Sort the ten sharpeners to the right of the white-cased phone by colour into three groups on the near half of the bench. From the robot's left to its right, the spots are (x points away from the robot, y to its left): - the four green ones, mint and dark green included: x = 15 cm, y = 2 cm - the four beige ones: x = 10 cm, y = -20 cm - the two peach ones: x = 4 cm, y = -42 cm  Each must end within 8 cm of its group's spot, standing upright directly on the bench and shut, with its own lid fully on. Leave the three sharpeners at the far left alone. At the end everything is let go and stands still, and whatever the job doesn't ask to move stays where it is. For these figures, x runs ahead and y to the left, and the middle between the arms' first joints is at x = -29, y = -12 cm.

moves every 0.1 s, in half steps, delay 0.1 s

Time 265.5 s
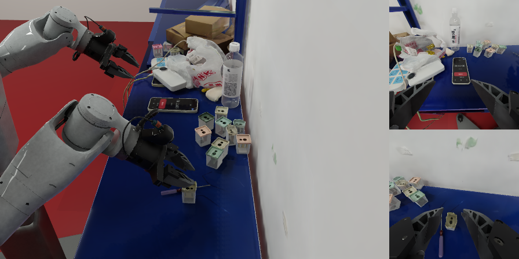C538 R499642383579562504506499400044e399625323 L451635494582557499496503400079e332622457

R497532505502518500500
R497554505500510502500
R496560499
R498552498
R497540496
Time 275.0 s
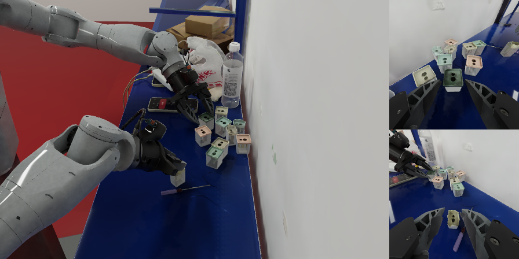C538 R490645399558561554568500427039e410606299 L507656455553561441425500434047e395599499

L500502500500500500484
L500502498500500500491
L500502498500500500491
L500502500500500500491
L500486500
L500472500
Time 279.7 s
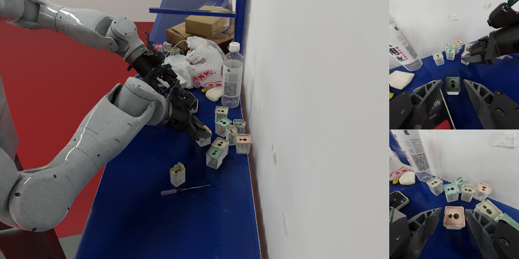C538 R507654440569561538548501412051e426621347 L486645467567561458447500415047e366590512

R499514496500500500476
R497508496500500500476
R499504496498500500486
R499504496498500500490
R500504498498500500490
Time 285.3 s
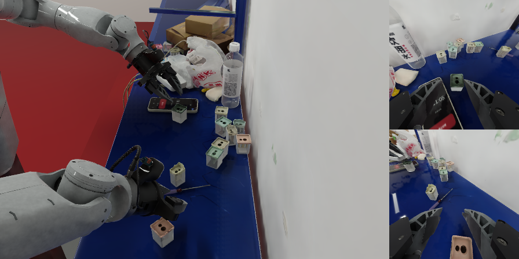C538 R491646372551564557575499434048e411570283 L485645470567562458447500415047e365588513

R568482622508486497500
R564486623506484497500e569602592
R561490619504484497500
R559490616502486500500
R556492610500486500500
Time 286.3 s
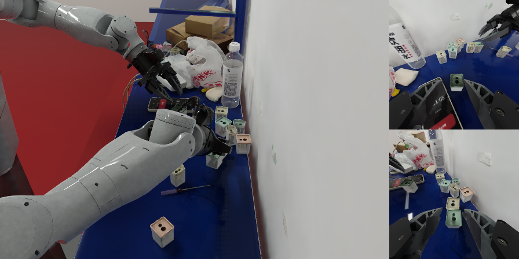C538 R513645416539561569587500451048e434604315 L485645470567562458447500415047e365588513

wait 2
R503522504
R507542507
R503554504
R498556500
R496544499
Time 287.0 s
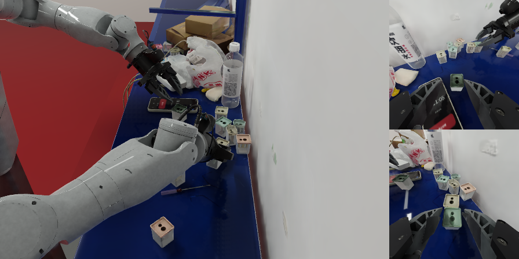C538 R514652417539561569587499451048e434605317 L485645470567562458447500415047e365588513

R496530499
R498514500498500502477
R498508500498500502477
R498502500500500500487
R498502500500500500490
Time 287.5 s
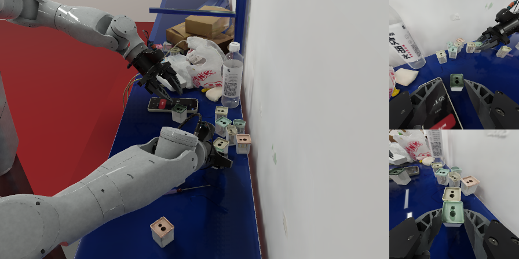C538 R514657417538561569587500451037e434606318 L485645470567562458447500415047e365588513

R498502500500500500490
R500502498500500500490
R500488498
R500472498
R502444500
R506424499
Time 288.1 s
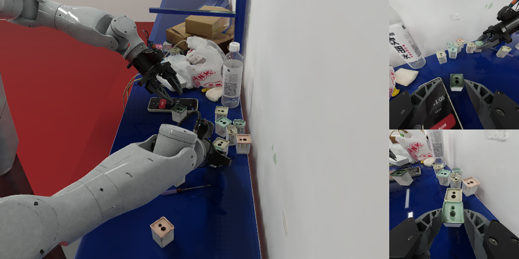C538 R513654417538562569587501452037e434606317 L485645470567562458447500415047e365588513

R506430501
R506448499
R504472499
R506486499
R504496499
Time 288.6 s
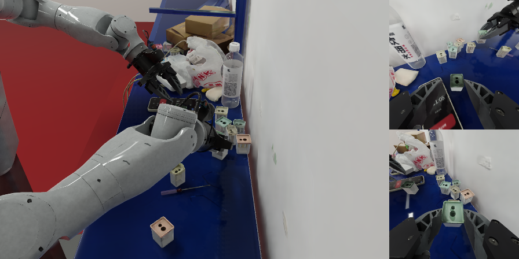C538 R513643417538562569587500452037e435603316 L485645470567562458447500415047e365588513

R504496499
R504496499
R504496499
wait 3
R487500517500498500490
R471500533500494500490
R439500569500486500490
R418504591498482500490
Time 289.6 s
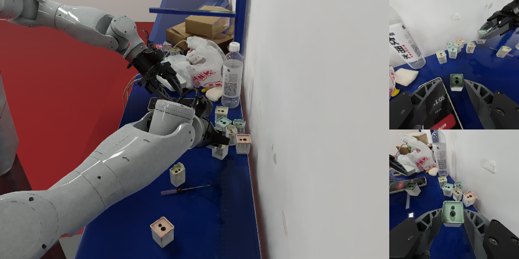C538 R511642421537561570588500453037e435604318 L485645470567561458447500415047e365588513

R403508606500478502490
R403512608500478502490
R415536594500482500490
R427556582502484500490
R455566546500490502490e498510525
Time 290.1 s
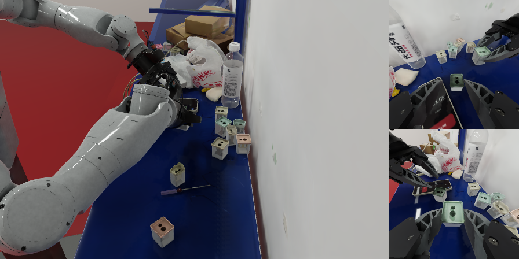C538 R490646445526561575595499468037e436609328 L485645470567561458447500415047e365588513

R475560521e500504512
R494540503
R494526503
R494512501498498500514
R492506501498498500512
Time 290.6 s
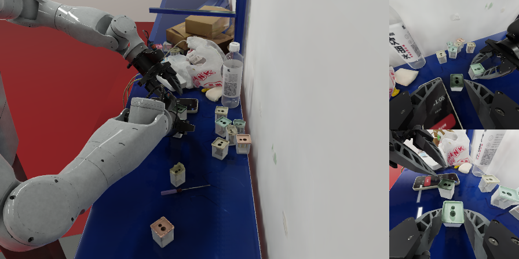C538 R487656449523561575596500470038e436611331 L485645470567561458447500415047e365588513

R496502503500500500508
R496502503
R494502503
R496502503
R496476503
R496454501
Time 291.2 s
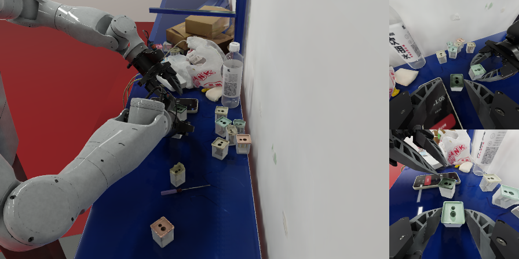C538 R486657449523562575596500471047e436611331 L485645470567561458447500415047e365588513

R509420492
R517402483
R543426454 L520500499500494500500
R562466426 L542500495500488500500
R584496396 L583500490500476500500
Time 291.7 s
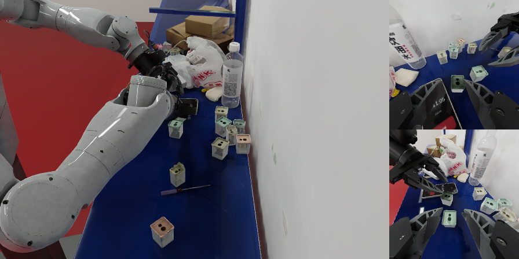C538 R489640444522561576596501472047e438606326 L487645470568562460450500414047e368590511

R592498385 L611500487500468500500
R594502384 L625494481498466498500
R590504389 L625494484500466498500
R560522425 L595498488500474498500
R537538455 L565498491500482500500
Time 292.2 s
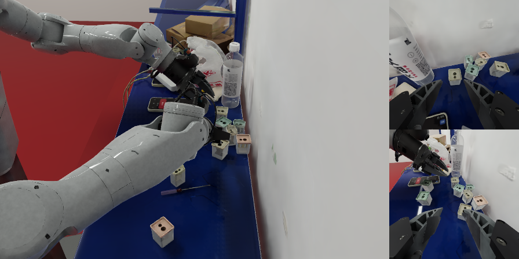C538 R509641419523561576596500471047e440597314 L515645466576561480475500403047e386605499

R509530484 L531502503500490502500
R503514491 L512500500
L501502504
hold
hold
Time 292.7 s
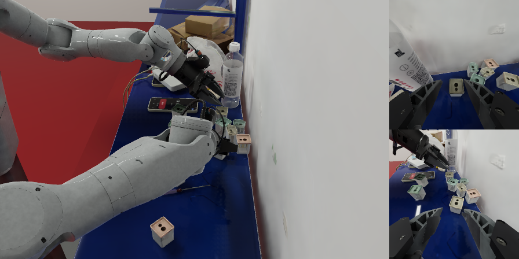C538 R512645415523561575596500471047e439596314 L521645466577562485481500402047e393608494

L489516494
L477532486
L480552491
L491560497
L496548501
L496534501
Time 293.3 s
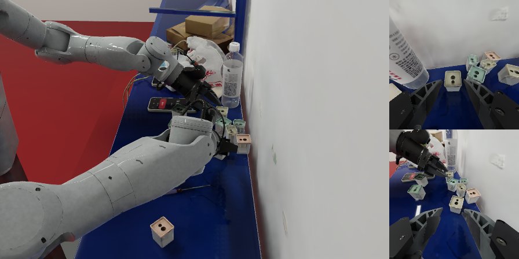C538 R512645415523561575596500471047e439596314 L518653464578561485481500402047e390610493

L498516500500500500478
L498508500500500500478
L498504500500500500487
L498504500500500500492
L498504500500500502492
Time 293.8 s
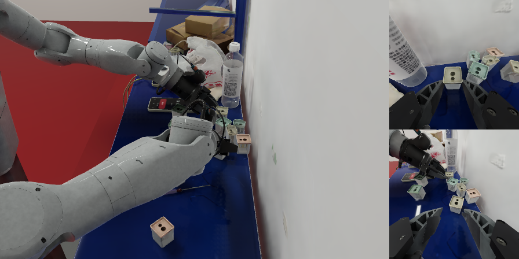C538 R512645415523562575596500471047e439596314 L518656464578561485481500402035e390610492

L498504500500500502492
L498490500
L498476500
L500446502
L505422503
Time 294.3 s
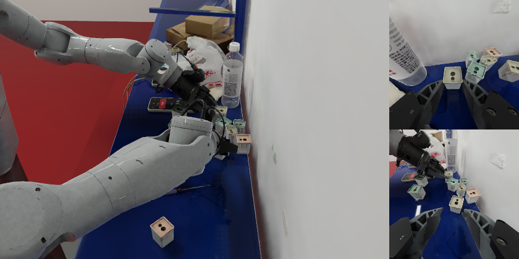C538 R512645415523562575596500471047e439596314 L517654464576563485481500402035e390610493

L507426503
L506446501
L504472501e504486513
L505484503e502488512
L503494504
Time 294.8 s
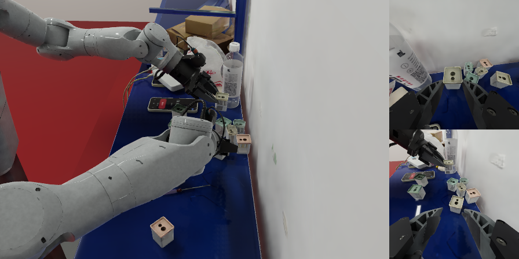C538 R512645415523562575596500471047e439596314 L518642464577562485481499402035e391607495

L502494502
L502494502
L502494502
L500496500
hold
hold
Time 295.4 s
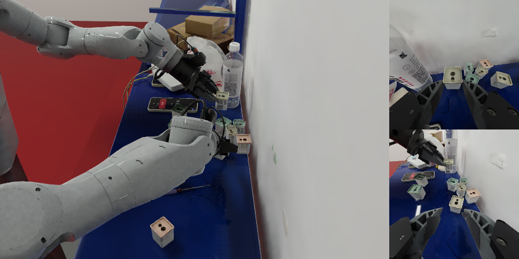C538 R512645415523562575596500471047e439596314 L518642464577562485481500402035e391607495

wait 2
L489500486
L476500470500496500490
L454502435498494500490
L436502410498494500490
L425502393498496500490e467534473
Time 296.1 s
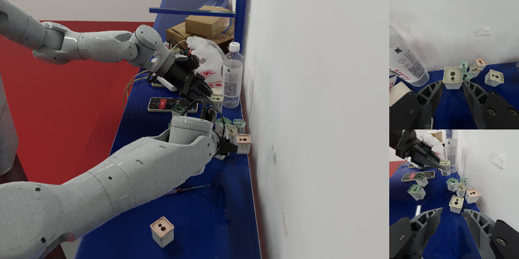C538 R512645415523562575596500471047e439596314 L512641457578562489485501401035e388611492

L422500392498494500490e473532470
L422502388498494500490
L419504384496496501490
L420514388498496500490
L420520390498494500490e481530448
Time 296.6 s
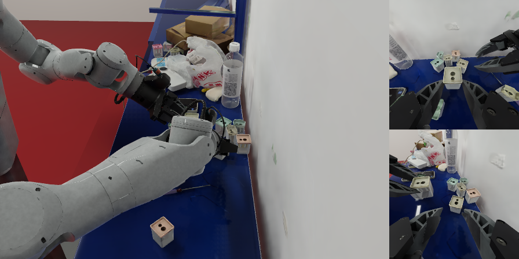C538 R512645415523562575596500471047e439596314 L493642432579561495493501400035e381621482

L433544406e484520466
L448560424498500502490
L469562459
L482552479
L495534495
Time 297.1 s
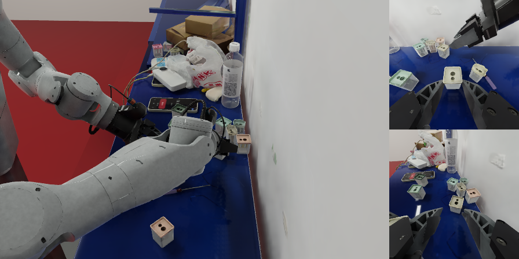C538 R512645415523562575596500471047e439596314 L481652415579561497496500400035e376626473

L496524499
L498512498500500500514
L498506498500500500514
L497504496500500500510
L500504498
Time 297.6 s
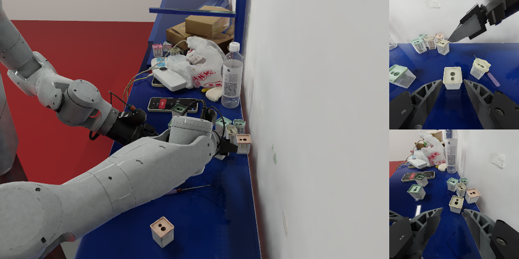C538 R512645415523562575596500471047e439596314 L480655415579561497497500400047e376626474

L498504498
hold
L500482498
L500462498
L501428506
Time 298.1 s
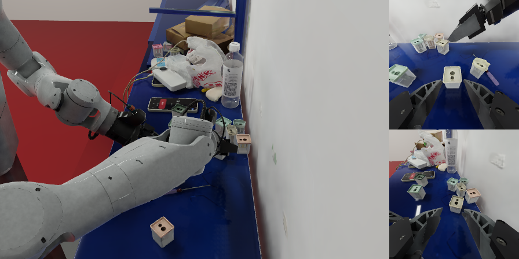C538 R512645415523562575596500471047e439597314 L480654415578562497496501400047e375626474

L500408512
R504500511500506500500 L497428541
R510500521500514500500 L490460569
R514496544502526500500 L480492595e465458589
R520494555502536500500 L479502601e457444601
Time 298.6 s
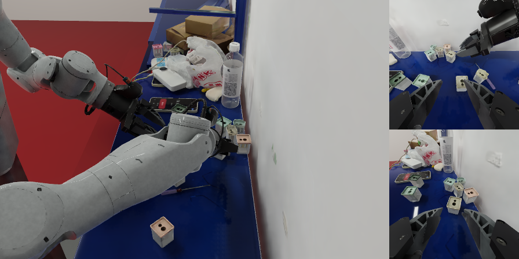C538 R514646417530562572593499462047e439598316 L478641424579562497496500400047e373624478

R509494553502528502505 L486518573
R505496542502518502505 L492530538
R504496522502510502500 L496524511
R498496511 L497512505
hold
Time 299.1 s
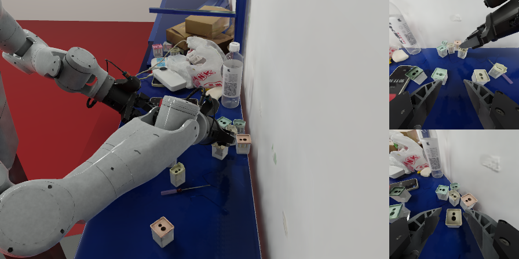C538 R517645425543562566584500446052e438605324 L475645436579561497497500400047e367616491

R499496504
R499496504
R499496504
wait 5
R505520503
R509540507
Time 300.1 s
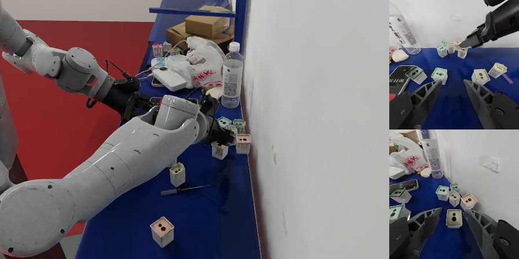C538 R517645426543562566584500445052e438605324 L475645436579561497497500400047e367616491

R505558503
R500560500
R498546498
R498530498
R498514500500498500474
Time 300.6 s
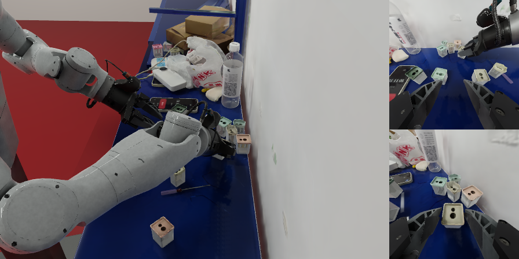C538 R519656426543562566584500445052e438607327 L475645436579561497497500400047e367616491

R498508498500498500474
R500504498500500500485
R500504498498500500490
R500504498498500500490
R500504498500500500490
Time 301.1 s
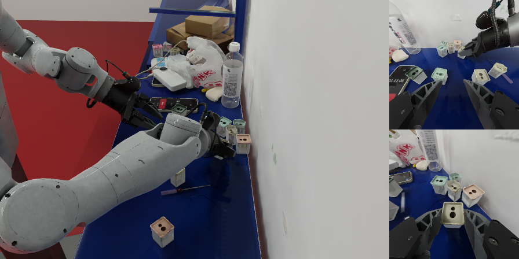C538 R518656427543561566584501446037e438607327 L475645436579561497497500400047e367616491

R500490498
R500474498
R502446498
R506422499
R506430501
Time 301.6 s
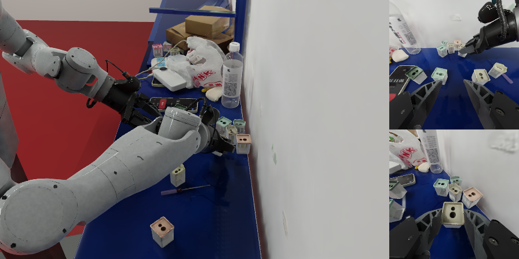C538 R517651426542563566584501446037e438606326 L475645436579561497497500400047e367616491

R506446501
R504472499
R506484499
R504494499
R502496500
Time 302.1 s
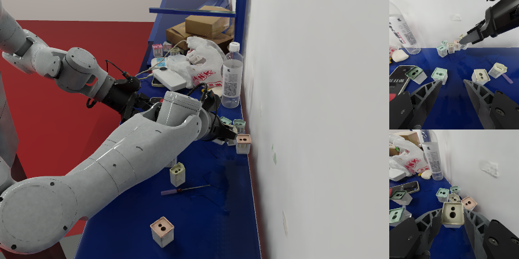C538 R518643427542562566584501446037e439605324 L475645436579561497497500400047e367616491

R502496500
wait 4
R481500493500498500490
R461500486500494500490
R422504473498488500490
R394506463498484500490
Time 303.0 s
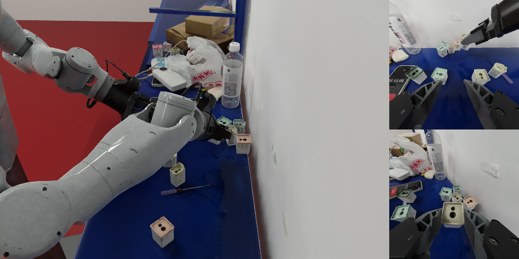C538 R513641425541561568586500448037e437604320 L475645436579561497497500400047e367616491

R379508458500482500490
R373506457500482500490
R369506456498480502490
R371506455498480502490e448450420
R385510459500482500490
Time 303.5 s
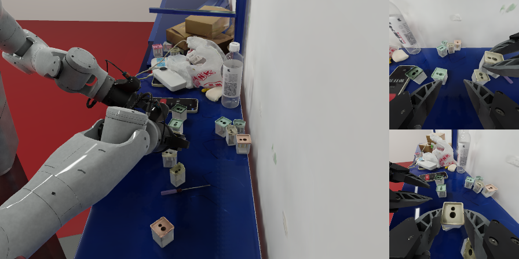C538 R483641415530561573593500463037e424599301 L475645436579561497497500400047e367616491

R394518463498484500490
R433548477498490502490
R468572489
R487572494 L521500506500510500500
R490558500 L541500511500518500500
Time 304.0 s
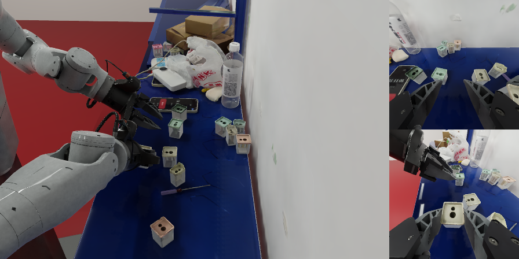C538 R467650408524561576596499471037e416592291 L476645436579562496495500400047e368615492

R496538501 L583496532502530500500
R494526501 L612496538502544500500
R496512503500500502514 L633490556504548497500
R496508503500500502512 L633492554504548497500
R496480503500500502508 L633494554504548497500
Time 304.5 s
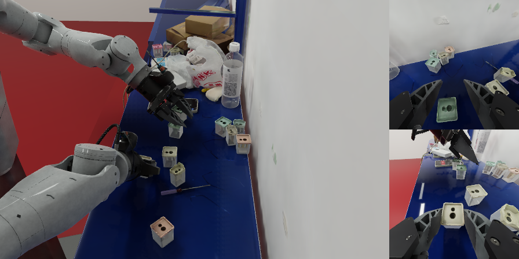C538 R467656408523561576596500471043e416595293 L498645441571562466458499409047e382604500

R496456501 L632496550504548499500
R502438502 L602496541502534500505
R502438500 L575494536502520500505
R502462500 L536498518502510500500
R502488500 L516496509
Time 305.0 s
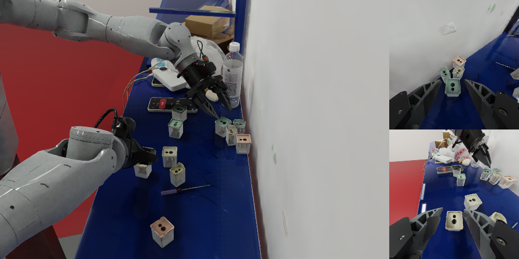C538 R466646409522561576596501471047e416591291 L521645449557561445431500427051e406593497

hold
hold
L501496496
L501496496
hold
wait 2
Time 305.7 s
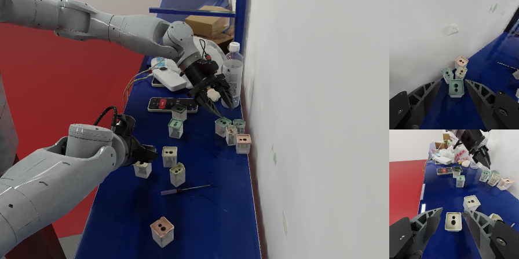C538 R466645408523561576596500471047e416591291 L522645449557561446431500428051e407593496

hold
L497506496500494500500
L492512491500488500500
L488538490498492502500
L491556493
L496556501
L496544503
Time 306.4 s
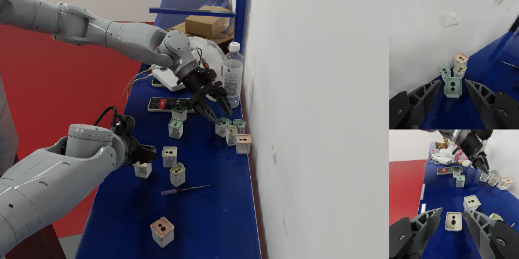C538 R466645408523561576596500471047e416591291 L522651448560561448435500424051e406596495

L498528502
L496522503
L496514503500498500474
L496508501500498500474
L498504500500500500485
